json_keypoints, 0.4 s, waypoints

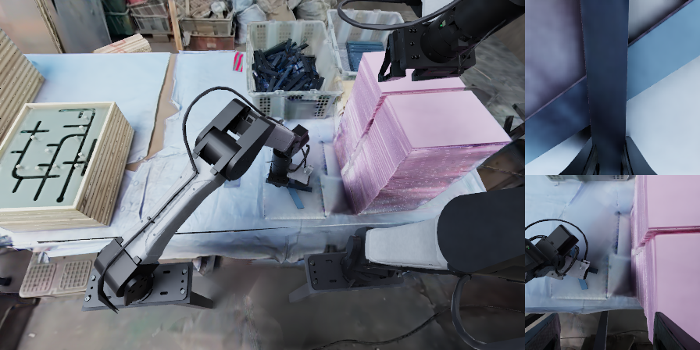R 275 -277 500, 45 0 -89, -1 -100 0, 59. L 333 -115 13, -1 -4 -100, -96 29 0, 17. Camera -74 0 768, 50 -7 -86, -7 -100 4
{"right": {"points": [221.0, -277.0, 607.3, 274.9, -237.6, 500.0, 274.3, -317.0, 499.9]}, "left": {"points": [334.0, -111.2, 133.1, 315.2, -110.1, 13.2, 350.3, -120.8, 13.2]}}

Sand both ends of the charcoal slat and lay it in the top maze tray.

{"right": {"points": [221.2, -275.9, 605.8, 274.8, -265.7, 498.5, 274.8, -285.7, 498.5]}, "left": {"points": [355.7, -46.5, 183.7, 323.4, -75.6, 71.4, 342.6, -80.6, 69.0]}}
